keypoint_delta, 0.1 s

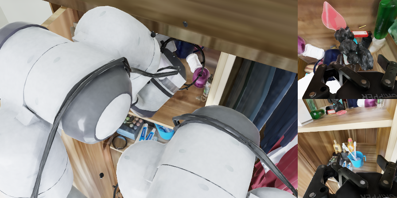R 71 903 407, 1 30 96, 98 18 -7, 88. L 9 738 703, 11 74 67, -94 -14 31, 88. Camera 835, 0 82 57, 100 0 0

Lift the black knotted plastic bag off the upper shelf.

R500500500504501499495499500 L504507508493499500502501499
